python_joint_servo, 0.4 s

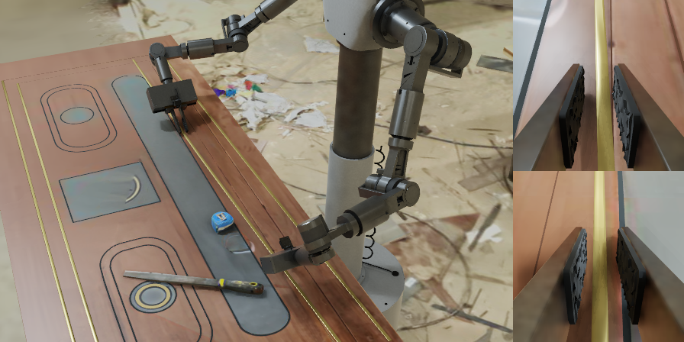R joints 137 -70 -94 -38 65 99 -103, 534 -282 16, -3 77 -64, 100 3 0, 18. L joints -115 -65 87 -61 -70 98 99, 497 471 17, 3 -77 -64, -100 -4 0, 17. Torso joints 400. Base. Camera 1130 1841 1370, -31 -76 -57, -92 38 0
right.servo_j([2.398, -1.220, -1.646, -0.656, 1.141, 1.729, -1.793])
right.gripper.move(0.018)
left.servo_j([-1.999, -1.143, 1.517, -1.062, -1.222, 1.716, 1.728])
left.gripper.move(0.017)
torso.move(0.400)
base.move(0.000, 0.000, 0.000)

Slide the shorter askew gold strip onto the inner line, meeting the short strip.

right.servo_j([2.357, -1.219, -1.637, -0.727, 1.150, 1.733, -1.763])
left.servo_j([-2.006, -1.143, 1.524, -1.048, -1.223, 1.717, 1.742])
left.gripper.move(0.018)
